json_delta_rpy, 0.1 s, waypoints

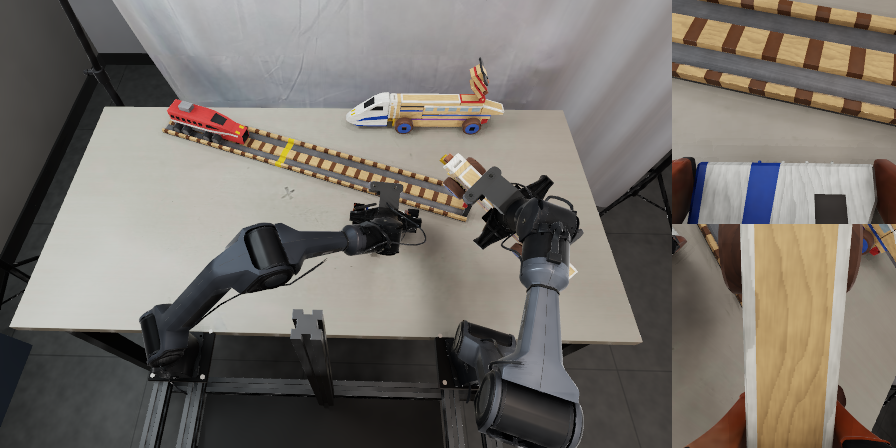R 240 -341 229, 61 -7 -79, 55 -68 48, 31. L 345 -138 39, 69 -7 -72, -10 -99 0, 98. Camera -192 -49 903, 50 3 -86, 3 -100 -2

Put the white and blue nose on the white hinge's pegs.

{"right": {"position": {"x": -0.4, "y": 0.2, "z": 0.3}, "rotation": {"roll": -0.3, "pitch": -0.3, "yaw": 0.1}, "grip": 0.17}, "left": {"position": {"x": -0.7, "y": -0.2, "z": -0.5}, "rotation": {"roll": -0.4, "pitch": -0.1, "yaw": -0.3}, "grip": 1.00}}
